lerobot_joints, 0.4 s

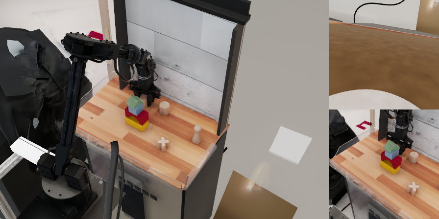R joints 8 34 7 3 50 -2, 368 42 18, 0 0 -100, 13 -99 0, 29. Camera -285 -423 843, 58 35 -74, 52 -85 0
{"j1.pos": 8.2, "j2.pos": 33.6, "j3.pos": 7.0, "j4.pos": 2.7, "j5.pos": 50.1, "j6.pos": -2.0, "grip.pos": 51}

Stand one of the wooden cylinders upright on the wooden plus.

{"j1.pos": 8.3, "j2.pos": 30.5, "j3.pos": 5.7, "j4.pos": 2.7, "j5.pos": 54.2, "j6.pos": -2.2, "grip.pos": 32}
